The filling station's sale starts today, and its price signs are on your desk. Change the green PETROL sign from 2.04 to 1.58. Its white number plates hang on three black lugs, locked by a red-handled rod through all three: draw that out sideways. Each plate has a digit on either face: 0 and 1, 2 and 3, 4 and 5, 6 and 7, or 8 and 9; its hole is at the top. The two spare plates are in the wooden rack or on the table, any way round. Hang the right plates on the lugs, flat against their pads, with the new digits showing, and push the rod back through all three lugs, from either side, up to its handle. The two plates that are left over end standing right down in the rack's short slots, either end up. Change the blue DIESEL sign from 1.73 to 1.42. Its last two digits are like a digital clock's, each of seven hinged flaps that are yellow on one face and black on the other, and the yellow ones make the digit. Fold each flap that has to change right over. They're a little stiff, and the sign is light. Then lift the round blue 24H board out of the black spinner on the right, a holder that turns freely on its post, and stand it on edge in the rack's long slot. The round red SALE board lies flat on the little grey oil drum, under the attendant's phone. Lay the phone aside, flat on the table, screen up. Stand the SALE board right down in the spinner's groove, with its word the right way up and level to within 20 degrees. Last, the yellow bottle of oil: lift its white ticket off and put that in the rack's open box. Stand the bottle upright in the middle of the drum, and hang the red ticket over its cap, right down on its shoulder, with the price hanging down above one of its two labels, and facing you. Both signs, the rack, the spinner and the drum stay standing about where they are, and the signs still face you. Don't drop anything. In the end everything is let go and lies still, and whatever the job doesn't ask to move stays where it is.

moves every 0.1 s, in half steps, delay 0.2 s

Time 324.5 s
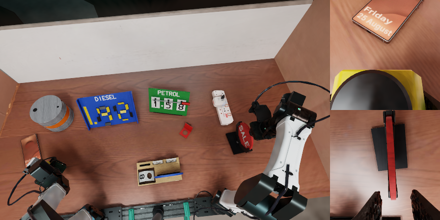C563 R587673308499599516599499515030 L360709278431565534544500590062

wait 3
L500474500
L500448498
L496418522504506504490
L480388552509512509490
L468374587511522511490
L471378603509530507490
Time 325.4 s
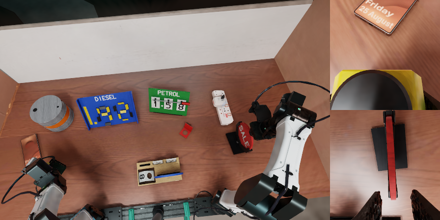C563 R587673308499599516599499515030 L362705277435570531545502589062

L479390618508540505490
L486404625504546502490
L496418616504544502490
L501426607506542505490
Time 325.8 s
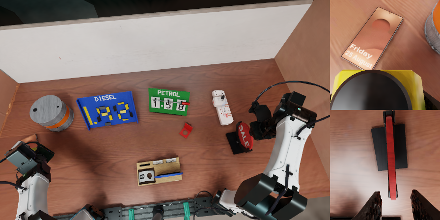C563 R587673308499599516599499515030 L356689291439568540555501583062

L503434599506538505490
L506452571506528505490
L506454573506528505490
L508452579506530505490
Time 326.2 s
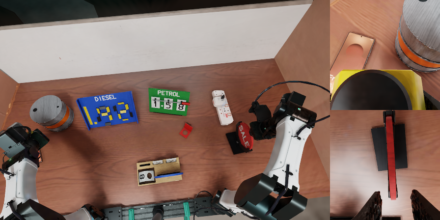C563 R587673308499599516599499515030 L354680306448569550570500572062

L504444597508536505490
L508452575508528505490
L510456576508528505490
L511458584506530503490
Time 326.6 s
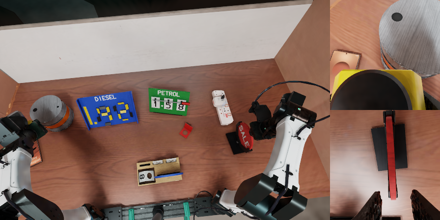C563 R587673308499599516599499515030 L352676316454569557578500562062

L507454599508536505490
L510458576508528505490
L510462572510526505490
L506464571508524503490
